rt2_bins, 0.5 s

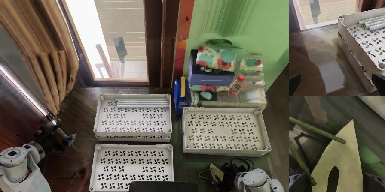R 214 -257 19, 31 29 -90, 68 -73 0, 61. L 357 394 167, 74 -34 -58, -40 -92 2, 80. Camera 9 12 1018, 52 6 -85, 4 -100 -5

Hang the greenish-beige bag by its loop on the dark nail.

0 128 128 128 128 128 128 215 128 128 128 128 128 128 0
